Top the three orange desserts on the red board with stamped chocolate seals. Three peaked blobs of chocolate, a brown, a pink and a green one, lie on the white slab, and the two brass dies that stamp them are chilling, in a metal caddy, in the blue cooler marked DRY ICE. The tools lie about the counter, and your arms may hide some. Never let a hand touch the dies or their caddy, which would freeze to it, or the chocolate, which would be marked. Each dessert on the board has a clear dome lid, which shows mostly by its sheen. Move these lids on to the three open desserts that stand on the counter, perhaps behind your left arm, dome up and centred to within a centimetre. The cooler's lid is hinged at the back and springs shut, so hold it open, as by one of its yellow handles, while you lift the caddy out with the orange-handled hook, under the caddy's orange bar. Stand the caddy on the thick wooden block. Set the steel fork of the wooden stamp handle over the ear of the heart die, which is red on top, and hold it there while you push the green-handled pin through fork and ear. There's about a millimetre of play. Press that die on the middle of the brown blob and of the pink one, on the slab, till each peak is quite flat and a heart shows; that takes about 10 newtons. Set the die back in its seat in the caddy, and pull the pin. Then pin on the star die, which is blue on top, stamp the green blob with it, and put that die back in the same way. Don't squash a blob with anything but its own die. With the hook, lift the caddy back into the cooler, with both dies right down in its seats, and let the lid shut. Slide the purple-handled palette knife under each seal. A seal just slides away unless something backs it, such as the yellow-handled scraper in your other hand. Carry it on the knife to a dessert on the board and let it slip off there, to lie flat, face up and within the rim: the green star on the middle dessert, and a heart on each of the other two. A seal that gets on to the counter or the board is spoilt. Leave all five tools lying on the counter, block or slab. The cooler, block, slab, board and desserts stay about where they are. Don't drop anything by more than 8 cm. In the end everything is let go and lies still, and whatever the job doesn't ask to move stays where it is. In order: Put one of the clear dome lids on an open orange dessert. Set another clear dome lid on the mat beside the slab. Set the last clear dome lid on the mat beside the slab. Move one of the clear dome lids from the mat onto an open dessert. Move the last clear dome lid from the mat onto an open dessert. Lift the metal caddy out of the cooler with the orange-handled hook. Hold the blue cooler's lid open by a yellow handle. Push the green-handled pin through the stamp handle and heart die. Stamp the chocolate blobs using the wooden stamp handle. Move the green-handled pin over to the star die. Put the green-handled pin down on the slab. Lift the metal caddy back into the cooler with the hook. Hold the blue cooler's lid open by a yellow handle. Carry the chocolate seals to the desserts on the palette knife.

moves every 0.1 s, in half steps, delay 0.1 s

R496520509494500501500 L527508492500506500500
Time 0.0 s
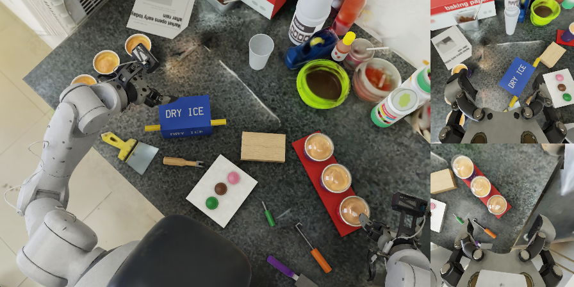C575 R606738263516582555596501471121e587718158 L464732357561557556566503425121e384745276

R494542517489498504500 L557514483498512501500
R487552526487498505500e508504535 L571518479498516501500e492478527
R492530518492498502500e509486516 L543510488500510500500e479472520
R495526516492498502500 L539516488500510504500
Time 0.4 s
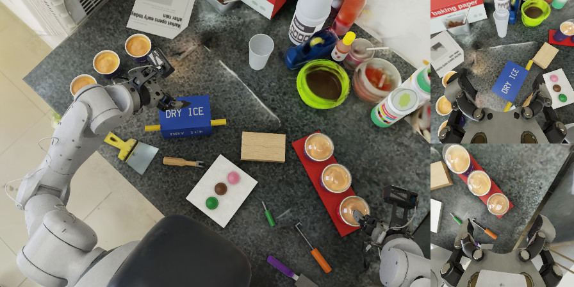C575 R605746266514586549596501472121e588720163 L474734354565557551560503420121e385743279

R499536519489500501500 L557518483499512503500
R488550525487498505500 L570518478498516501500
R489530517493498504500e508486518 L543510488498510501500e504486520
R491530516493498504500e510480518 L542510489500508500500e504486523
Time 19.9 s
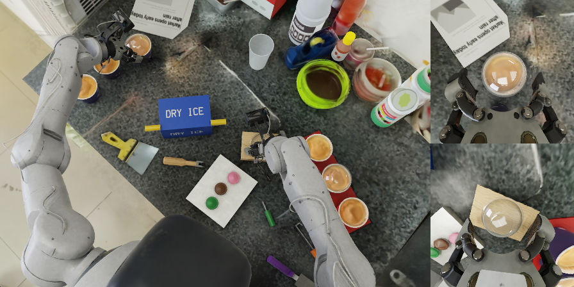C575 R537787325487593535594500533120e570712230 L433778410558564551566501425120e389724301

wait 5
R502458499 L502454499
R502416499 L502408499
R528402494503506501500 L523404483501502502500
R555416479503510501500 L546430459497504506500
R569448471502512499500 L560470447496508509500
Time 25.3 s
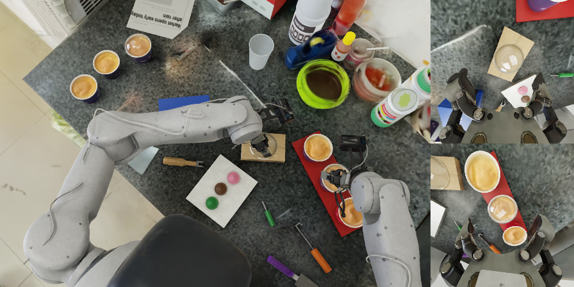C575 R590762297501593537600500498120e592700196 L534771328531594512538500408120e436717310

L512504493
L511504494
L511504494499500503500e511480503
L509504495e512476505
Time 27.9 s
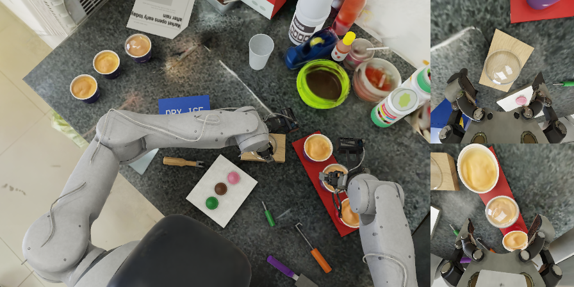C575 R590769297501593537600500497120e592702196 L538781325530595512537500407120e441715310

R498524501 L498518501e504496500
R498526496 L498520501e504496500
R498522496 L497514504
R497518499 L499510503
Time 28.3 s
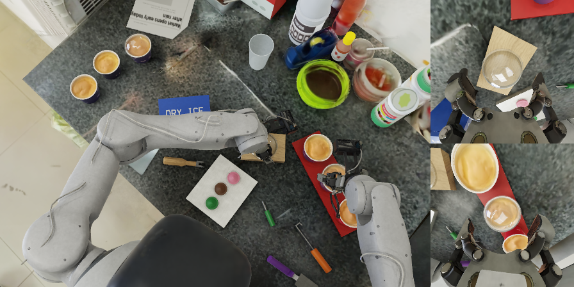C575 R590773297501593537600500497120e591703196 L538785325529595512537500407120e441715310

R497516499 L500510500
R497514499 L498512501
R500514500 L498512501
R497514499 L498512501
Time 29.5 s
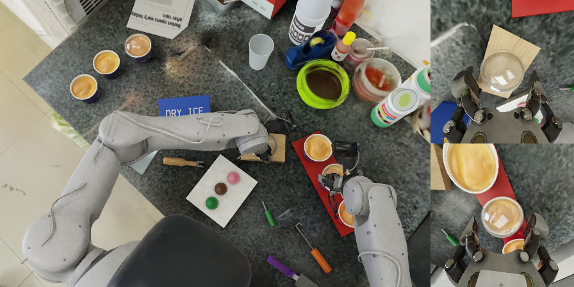C575 R590777298501593537600500498101e591705197 L538787325529595511537500407101e442716309

R499502498498500501488 L498502501500500500488
R499502498498500501488 L498502501500500500488
R497502499500498500488 L498502501500500500488
R497500499500498500488 L498502501500500500488
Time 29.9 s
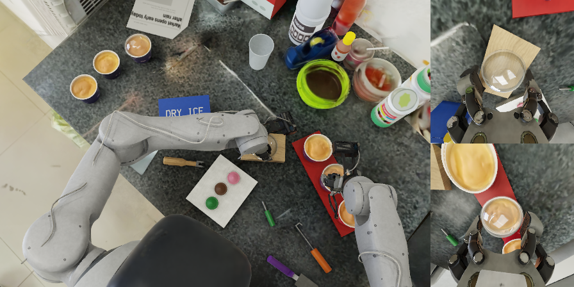C575 R591777297501593537600500498085e591705197 L538787325529595512537500407085e442716309

R497502499500500500488 L499502503500500500488
R499502498500500500494 L499502503500500500494
R497502499500500500494 L498502501500500500494
R499502498500500500494 L498502501500500500494
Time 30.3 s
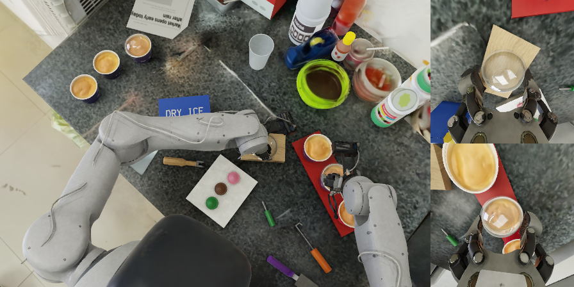C575 R590777298501593537600500498083e591705197 L538787325529595511537500407083e442716309

R499502498500498500504 L499502503500500500504
hold
hold
hold
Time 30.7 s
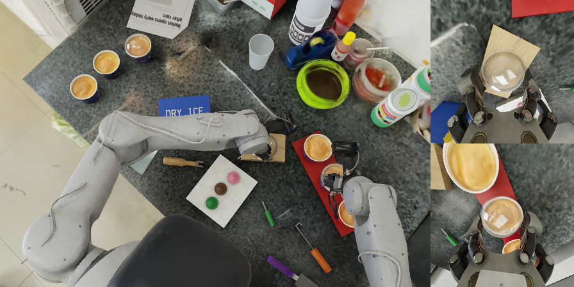C575 R590777298500593537600500498083e591705197 L538787325529595511537500407083e442715309

R499476498 L498476501
R499452498 L498452501
R500458504 L502458504
R503480505 L504482503
hold
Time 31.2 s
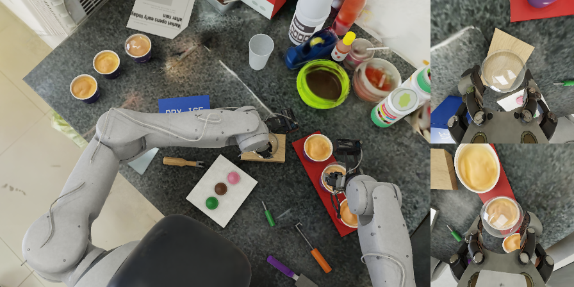C575 R590771298500593537600500499083e592703196 L538781325529595512537500407083e441713310

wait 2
R478490510500496500500 L500470500
R457482521500492500500 L500440500
R442476532500490500500 L505420504
R461484521500494500500 L502450504
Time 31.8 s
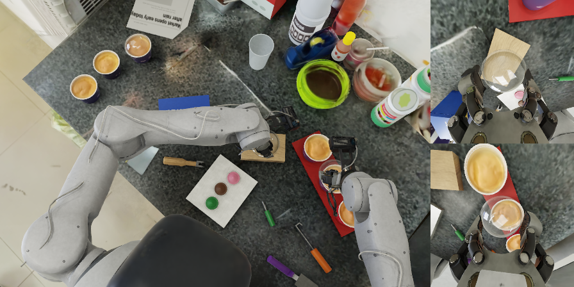C575 R586769300499593537600500501083e591702198 L537774324528595511537500407083e441710311

R458492523500492500500 L491456509502498499500
R445498528500490500500 L475448513
R434498534500488500500 L476436518501496497500e473454517
R436500533500488500500 L462462526501494497500e457462517
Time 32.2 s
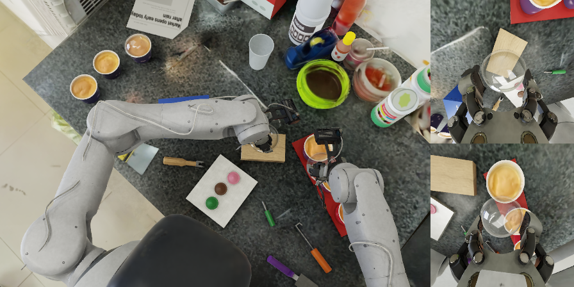C575 R576768305497593537600500507083e589702204 L534764326528595511538500408083e438705313

R436500533500488500500 L442488536503492501500
R436500533500486500500 L432502538501490502500
R459502520500492500500 L459502520
R460502519500492500500 L460504519500496500500
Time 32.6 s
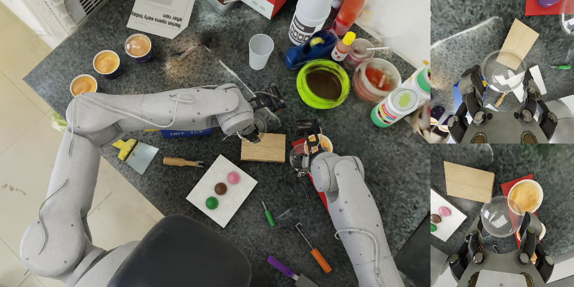C575 R564767311494593537599501515083e586702212 L524761332528595514543500410083e428701316

R450502525500490500500 L448502526500494500500e450484505
R433502532500488500500 L433504537500490500500e440482503
R456502520499492498500e481512528 L459500525
R458504519499492498500e480514527 L460500522500494500500
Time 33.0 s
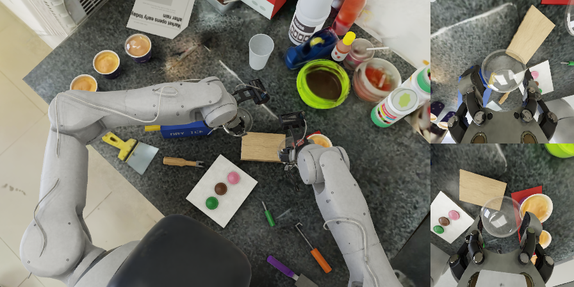C575 R555767316492593536598500521083e582702218 L514761337527595515547500412083e419699317

R446504527501490502500 L448500526499494498500
R433504532501488502500 L434502538500492500500
R457502521500494500500 L459504520
R464518518500494500500 L460504519500494500500
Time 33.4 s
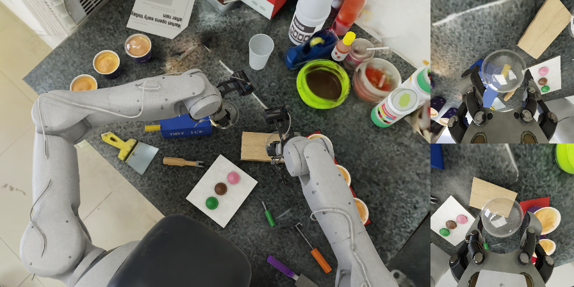C575 R546768321490593536596500527083e577704224 L504762343526595516551500414083e410698316

R464534518500492500500 L448504526500494500500
R453544519498492501500 L433504537500490500500e449486489
R470528512 L461502521501494497500e467486493
R482534505 L460500522502494499500
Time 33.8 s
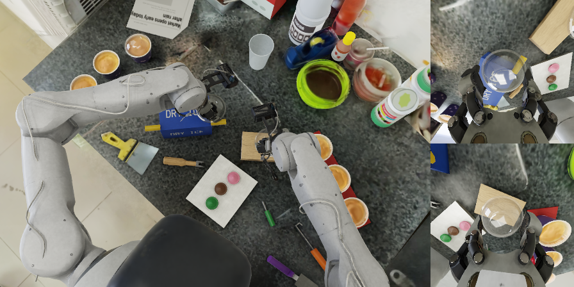C575 R539773324488593535595500531083e573707228 L494762348526595517555500417083e402697314

R493548504 L446500527500494500500
R490562499500496500500 L433502537500492500500
R493538499 L460502522
R495516498 L459504520500494500500
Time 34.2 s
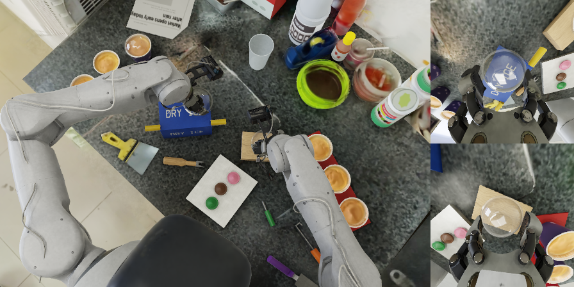C575 R538782325488593535595500533083e571710230 L484762354525595518559500419083e395696312

L446504527500492500500
L433504537500490500500
L460502522500494500500
L458502523500494500500
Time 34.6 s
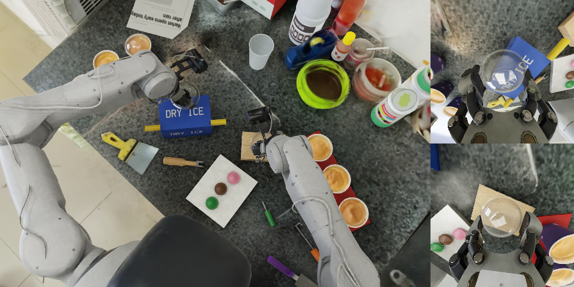C575 R537783325488593535594500533083e571711230 L474763359524595519562500422083e389695310

L447502529500492500500
L432504538500488500500
L460502522
L458502523500494500500
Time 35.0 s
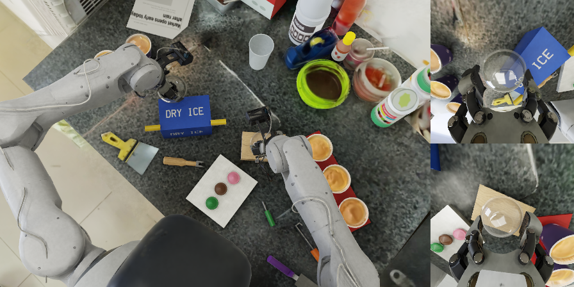C575 R537783325488593535594500533083e571711230 L464763364523595521566500425083e384694307

L447502529500494500500
L432504538500490500500
L460504522500494500500
L457504521500494500500
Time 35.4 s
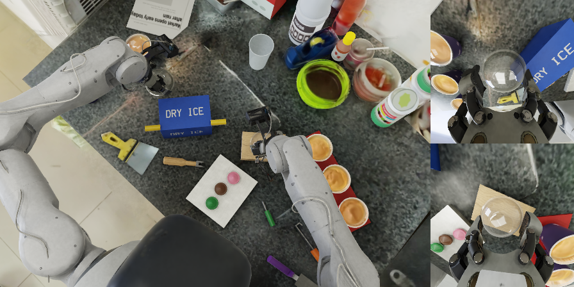C575 R537783325488593535594500533083e571711230 L454764370522595521569500428083e381694305

L445504528500492500500
L429504537500488500500
L460502522500494500500
L457504521500494500500
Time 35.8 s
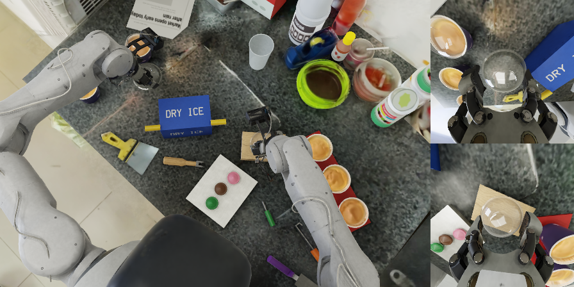C575 R537783325488593535594500533083e571711230 L444764375522595523573500431083e378693303

L446504527500494500500
L429504537501488502500
L457504521500492500500
L457504521500494500500
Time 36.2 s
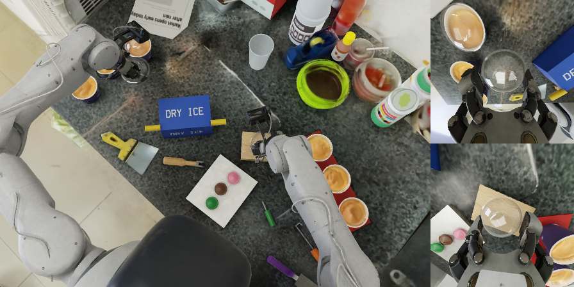C575 R537783325488593535594500533083e571711230 L434765380520595524576500435083e376693302

L445504528500494500500
L431506536500490500500
L457506521500492500500
L457504521501492502500
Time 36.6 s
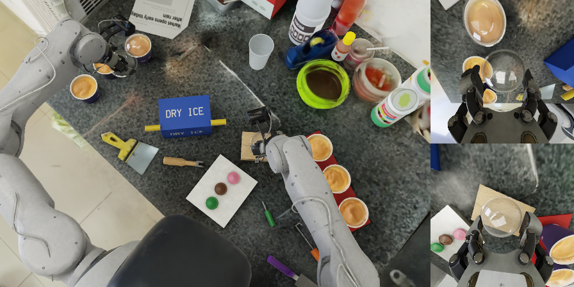C575 R537783325488593535594500533083e571711230 L424765386520595525579500439082e376693301

L448504526500494500500
L443506529498492501500e504514503
L457506521498494501500e506514503
L475516513
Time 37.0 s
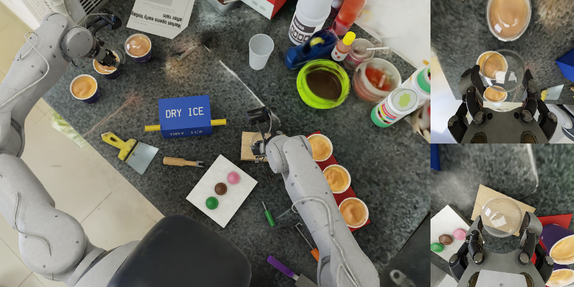C575 R537783325488593535594500533083e571711230 L414766391518595525582500442082e376694302

L482524510500496500500
L488526507
L489522504
L489518504
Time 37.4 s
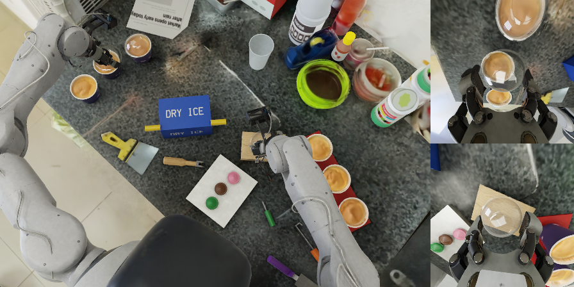C575 R537783325488593535594500533083e571711230 L410769393518595526583500444082e377696302

L490514503
L492512502
L495512503
L495512503500498500500
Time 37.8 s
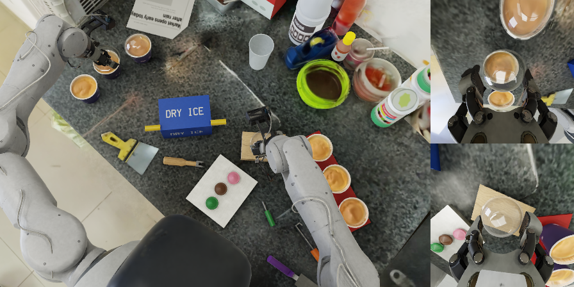C575 R537783325488593535594500533083e571711230 L409772394518595526583500444082e378697303

L494512501
L496510500
L498506501
hold
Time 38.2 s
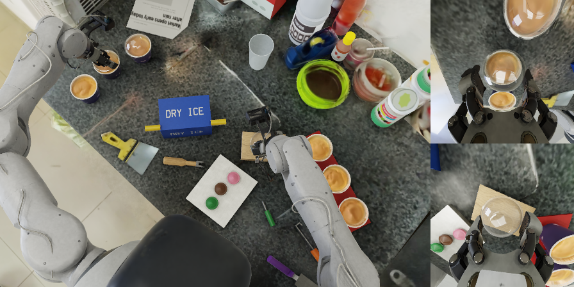C575 R537783325488593535594500533083e571711230 L408773394518595526583500445082e378697303

hold
hold
R500506500 L499508498
R500512500 L498514496
R499514498498500501500 L497516495
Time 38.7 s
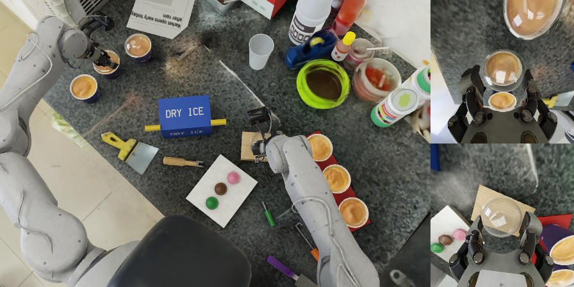C575 R537783325488593536594500533083e570711230 L408774394518595526583500445082e378697303

R499510498 L497510495
R499510498 L496508497
R499512498 L497510499
R499514498 L497512499
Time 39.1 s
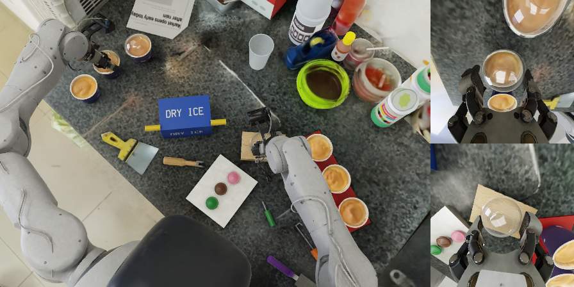C575 R537785325487593535595501533083e570712230 L407776393518595526583500444082e378698303

R500510500 L499512498
R499506498 L500506500
hold
R500502500499500498538 L501502497501500502539
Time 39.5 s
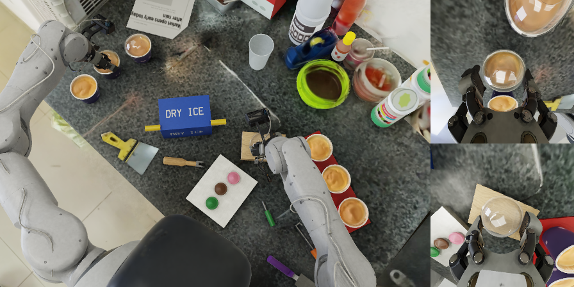C575 R537787325487593535594501533083e570713230 L407777394518595526583500445082e378698303

R500500500499500498538 L501502497501500502539
R500500500500500500527 L499502498498500501528
R502500499500500500509 L496500500498498501508
hold
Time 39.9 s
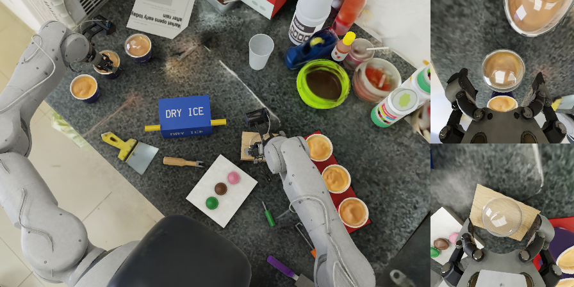C575 R537787325487593535594500533119e569713230 L407778393517595526583500445120e378698303

hold
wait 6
R502454495 L505456497
R501406490 L509410495500502500500
R507418471498494496494 L532420492504506498500
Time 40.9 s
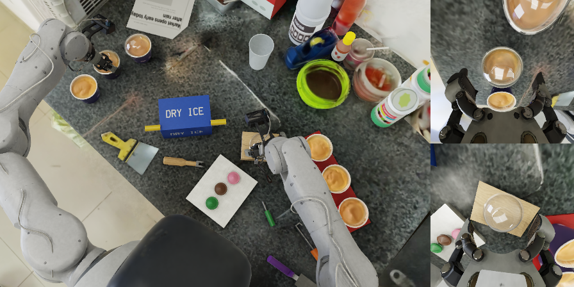C575 R537782323488593533594501533120e571711229 L407773392516596524583500445120e378697302

R511460446494488494494 L551460481504506498500
R513486429492486493488 L561482469500510500500
R511490458495492496488 L535488481500506500500
R510494456495492496488 L535494481502506499500
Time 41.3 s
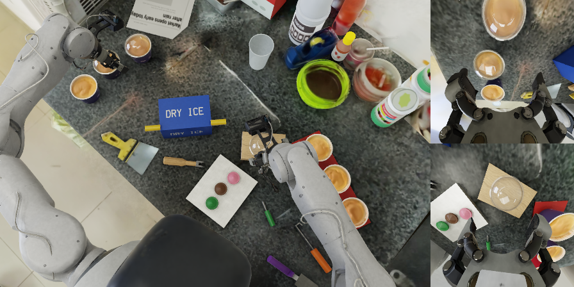C575 R538774314489595529592499540109e577706224 L417764388518595525581500441120e375694301

R509500438492488493488 L546498472502506499500
R512500427489488492488 L561500466500510500500
R511498453494492494488 L539502479500506500500
R511498453495492496488 L540502478500506500500
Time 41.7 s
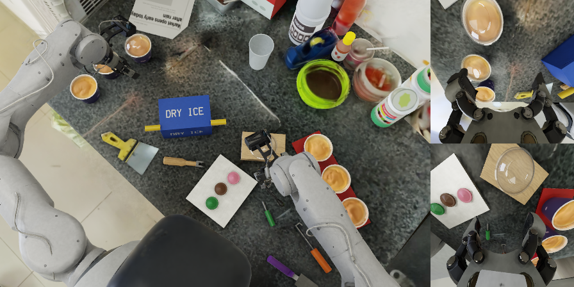C575 R540773302491597523588497547093e582704218 L427764383519595524578500438120e375694301

R511500437493488495488 L553500471500508500500
R512500427492486493488 L563500465500510500500
R510498451494492494488e515472478 L543500479500506500500
R511500453494492494488e514468479 L543500479500508500500
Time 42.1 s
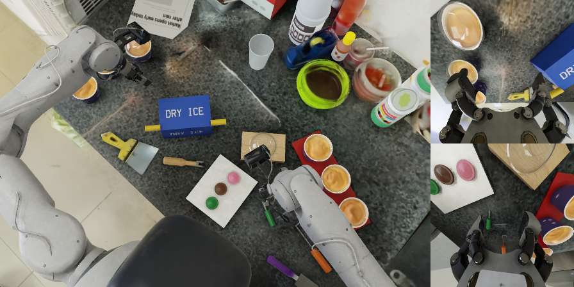C575 R542773290493598517584497554076e586702212 L437764378521595523575500434120e376694301

R513498440493488492488 L552500474501508502500
R512500427490486494488 L564500467500510500500
R510500451494492497488 L542500477500508500500
R511502453494492494488 L542500477500506500500e510514506
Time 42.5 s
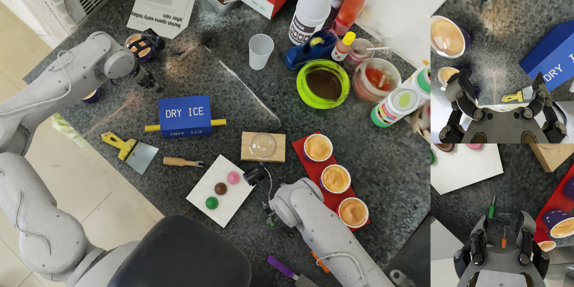C575 R543774278495599512579497561059e589697206 L447764373522595522572500431120e378695303

R511504437492488493488e511472471 L553500471500506500500e516516509
R511506428492488493492e511468466 L567504463499510498500
R512502455494492494500 L540504478500508500500
R509504454494492494500 L540502478500508500500
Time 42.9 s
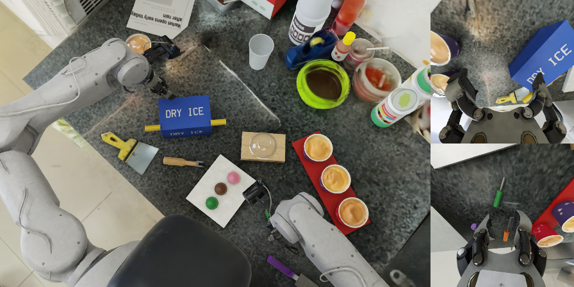C575 R545775266499600506575497567046e591694200 L457764367523595521569500427120e381697305

R512506439493488495500 L551502472501508502500
R511508425490486494500e508476464 L565500464500510500500
R510504451494492494500e503470480 L544500476500506500500
R509502454494492494500 L541500480500506500500
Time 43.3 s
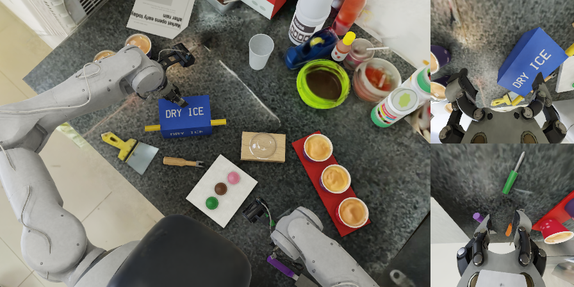C575 R547776255503600501569498572046e592691195 L467764362524595520565500424120e386699308

R510506440494490494500 L552502474500508500500
R511508428492488493500 L565500464500510500500
R507504450494492497500e502480478 L542500477500506500500
R508504452494492497500e501476481 L542500477500506500500
